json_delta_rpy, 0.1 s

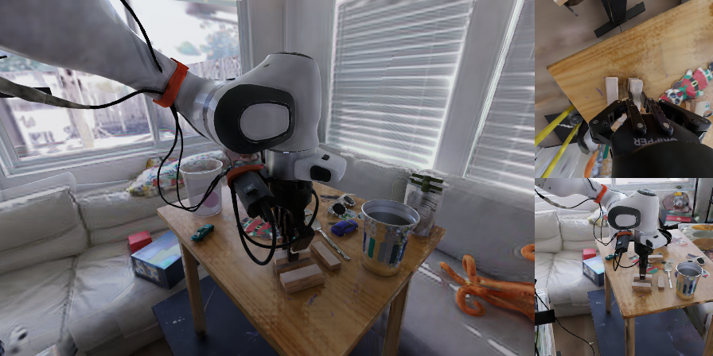R 501 -130 37, 0 0 -100, 42 91 0, 23. Camera 203 -382 355, 64 67 -38, 71 -70 -3

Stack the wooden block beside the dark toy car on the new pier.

{"arm": {"position": {"x": -0.2, "y": 0.4, "z": 0.1}, "grip": 0.00}}
